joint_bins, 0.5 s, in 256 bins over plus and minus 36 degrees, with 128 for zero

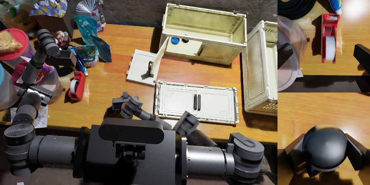R joints 130 -110 -148 -81 -4 95 52, 376 76 26, 58 9 -81, 16 -99 0, 44. L joints -131 -69 120 -114 -51 133 -52, 457 408 208, -1 -1 -100, -1 -100 1, 80. Camera -45 -16 1236, 35 1 -93, 7 -100 2

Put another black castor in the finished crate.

138 129 143 100 134 160 113 122 128 128 128 128 128 128 128 255
